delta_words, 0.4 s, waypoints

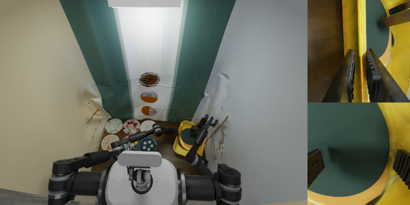R 396 1236 617, -9 100 -1, 97 9 23, 80. L 209 1202 586, 71 71 6, 68 -66 -32, 12. Camera 1276, -1 77 63, 100 1 0

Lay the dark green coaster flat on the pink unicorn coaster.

R right 1 down 4 near 1 tipaway 0 L left 2 down 3 near 1 tipaway 0 close 12
